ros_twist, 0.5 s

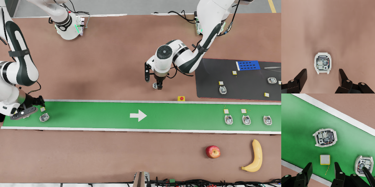R 607 -579 125, -1 0 -100, 44 -90 -1, 49. L 430 123 49, 0 1 -100, -100 -1 0, 67. Camera 859 22 1055, -33 -1 -94, 0 100 -2

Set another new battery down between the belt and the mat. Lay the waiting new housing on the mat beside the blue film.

right_twist: {linear: {x: 0.000, y: -0.001, z: -0.031}, angular: {x: 0.00, y: 0.00, z: 0.00}}
right_gripper: {position: 0.049}
left_twist: {linear: {x: 0.000, y: 0.000, z: -0.031}, angular: {x: 0.00, y: 0.00, z: 0.00}}
left_gripper: {position: 0.066}
